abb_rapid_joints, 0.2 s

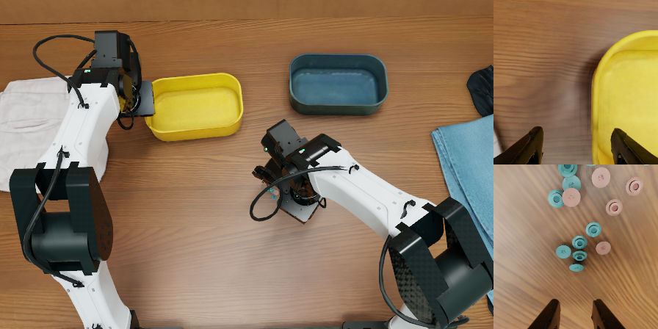R joints 34 105 68 -55 3 -21, 266 -90 48, 1 -7 -100, 80 -60 5, 20. L joints 0 119 93 -43 -2 -4, 480 255 88, 37 4 -93, 8 -100 -1, 42. Camera 31 29 905, 35 -1 -94, -3 -100 0
T_ROB_R: MoveAbsJ [33.8,104.8,67.6,-54.9,3.1,-20.6], vmax, fine, tool0;
T_ROB_R: g_MoveTo 20.0;
T_ROB_L: MoveAbsJ [0.3,118.8,92.6,-42.8,-2.1,-4.0], vmax, fine, tool0;
T_ROB_L: g_MoveTo 41.8;

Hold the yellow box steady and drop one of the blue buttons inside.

T_ROB_R: MoveAbsJ [33.2,105.4,67.8,-54.2,2.2,-20.7], vmax, fine, tool0;
T_ROB_R: g_MoveTo 18.7;
T_ROB_L: MoveAbsJ [-0.1,119.3,93.5,-42.5,-2.4,-4.7], vmax, fine, tool0;
T_ROB_L: g_MoveTo 41.6;
